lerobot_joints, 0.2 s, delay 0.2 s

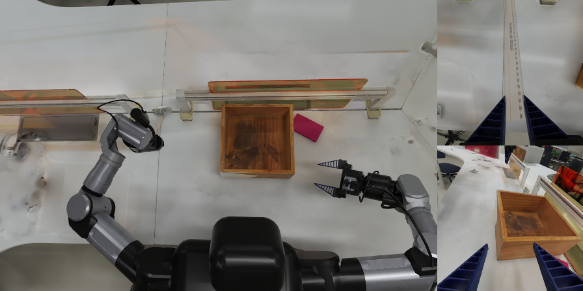R joints -20 -91 51 -81 2 -69 -53, 312 -302 233, 25 91 -34, 96 -17 24, 71. L joints -54 66 -34 -89 76 96 53, 413 326 217, 6 1 -100, 12 -99 0, 28. Camera 139 -10 1406, 24 6 -97, 1 -100 -6
{"right_j1.pos": -19.6, "right_j2.pos": -91.0, "right_j3.pos": 51.1, "right_j4.pos": -80.6, "right_j5.pos": 2.5, "right_j6.pos": -68.8, "right_j7.pos": -53.3, "right_grip.pos": 69, "left_j1.pos": -54.3, "left_j2.pos": 66.4, "left_j3.pos": -34.5, "left_j4.pos": -89.1, "left_j5.pos": 75.8, "left_j6.pos": 96.4, "left_j7.pos": 52.5, "left_grip.pos": 27}

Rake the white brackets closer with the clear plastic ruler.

{"right_j1.pos": -19.6, "right_j2.pos": -91.0, "right_j3.pos": 51.1, "right_j4.pos": -80.6, "right_j5.pos": 2.5, "right_j6.pos": -68.8, "right_j7.pos": -53.3, "right_grip.pos": 70, "left_j1.pos": -44.1, "left_j2.pos": 76.3, "left_j3.pos": -32.6, "left_j4.pos": -109.0, "left_j5.pos": 80.4, "left_j6.pos": 91.5, "left_j7.pos": 42.7, "left_grip.pos": 0}
